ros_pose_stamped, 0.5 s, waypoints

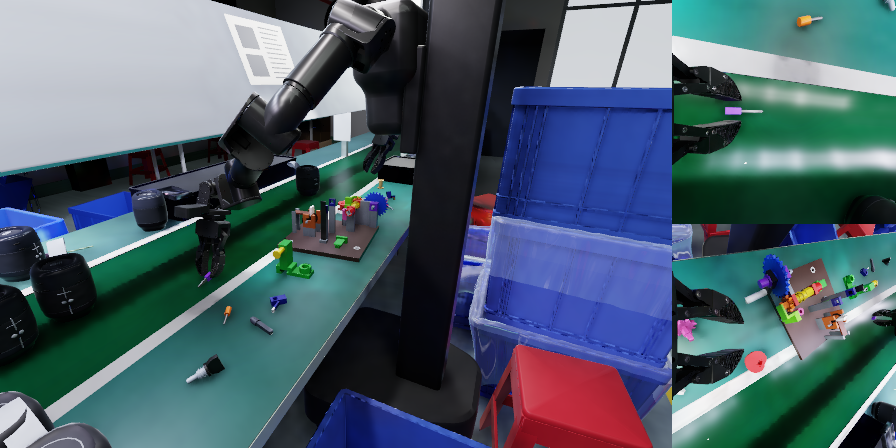R 145 -310 191, 23 52 -82, 91 -42 -1, 36. L 365 418 21, -3 32 -95, 100 8 0, 29. Camera -341 1039 533, 40 -83 -38, -90 -43 0
right_pose: {position: {x: 0.1449, y: -0.3097, z: 0.1909}, orientation: {x: -0.804, y: -0.514, z: -0.251, w: 0.164}}
right_gripper: {position: 0.0358}
left_pose: {position: {x: 0.3648, y: 0.4180, z: 0.0214}, orientation: {x: -0.670, y: -0.723, z: -0.111, w: 0.122}}
left_gripper: {position: 0.0288}

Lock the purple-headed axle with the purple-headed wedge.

right_pose: {position: {x: 0.1448, y: -0.3097, z: 0.1907}, orientation: {x: -0.803, y: -0.514, z: -0.250, w: 0.165}}
right_gripper: {position: 0.0368}
left_pose: {position: {x: 0.3644, y: 0.4165, z: 0.0350}, orientation: {x: -0.671, y: -0.723, z: -0.111, w: 0.122}}
left_gripper: {position: 0.0000}
